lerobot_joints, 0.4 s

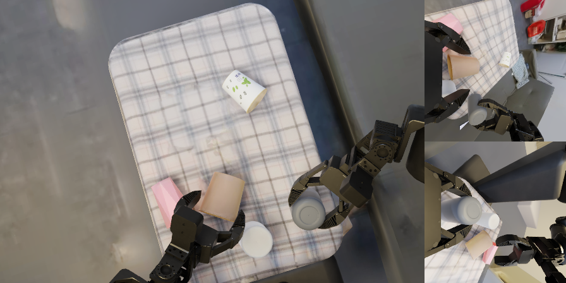R joints -36 -50 76 -76 -13 -34 64, 245 -126 101, -43 69 -58, 82 57 6, 70. L joints 7 39 -32 -125 41 44 4, 324 31 120, 44 -61 -66, -65 -72 24, 91. Camera 363 41 1169, 8 -2 -100, -30 -95 0
{"right_j1.pos": -36.4, "right_j2.pos": -50.0, "right_j3.pos": 76.0, "right_j4.pos": -76.3, "right_j5.pos": -13.0, "right_j6.pos": -34.4, "right_j7.pos": 63.8, "right_grip.pos": 75, "left_j1.pos": 6.5, "left_j2.pos": 39.4, "left_j3.pos": -32.1, "left_j4.pos": -124.8, "left_j5.pos": 40.6, "left_j6.pos": 43.9, "left_j7.pos": 3.6, "left_grip.pos": 96}

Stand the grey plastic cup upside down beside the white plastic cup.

{"right_j1.pos": -31.1, "right_j2.pos": -44.5, "right_j3.pos": 75.8, "right_j4.pos": -62.3, "right_j5.pos": -23.1, "right_j6.pos": -45.7, "right_j7.pos": 69.0, "right_grip.pos": 69, "left_j1.pos": -0.5, "left_j2.pos": 31.2, "left_j3.pos": -29.8, "left_j4.pos": -121.0, "left_j5.pos": 46.2, "left_j6.pos": 60.1, "left_j7.pos": 9.6, "left_grip.pos": 97}
